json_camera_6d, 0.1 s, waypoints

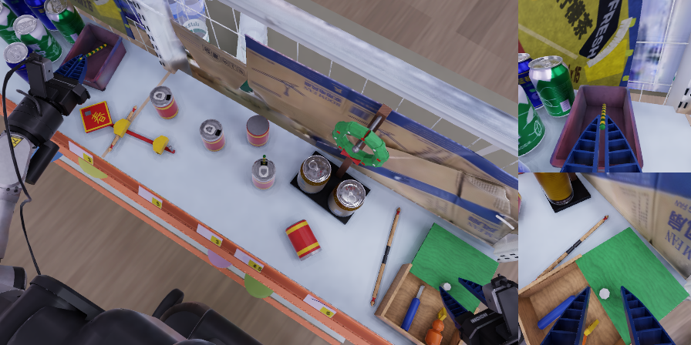R 382 229 733, -25 -35 90, 92 -37 11, 40. L -421 -265 890, 32 -83 46, 95 31 -10, 6. Camera 843, 0 -29 -96
{"right": {"position": [0.382, 0.229, 0.733], "rotation": [-0.292, -0.863, -0.411, 0.924, -0.366, 0.111], "gripper": 0.040}, "left": {"position": [-0.421, -0.265, 0.890], "rotation": [0.062, -0.463, -0.884, 0.946, 0.310, -0.096], "gripper": 0.006}}

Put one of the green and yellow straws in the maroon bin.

{"right": {"position": [0.382, 0.229, 0.732], "rotation": [-0.289, -0.865, -0.410, 0.925, -0.362, 0.113], "gripper": 0.040}, "left": {"position": [-0.421, -0.265, 0.893], "rotation": [0.053, -0.465, -0.884, 0.947, 0.304, -0.103], "gripper": 0.000}}
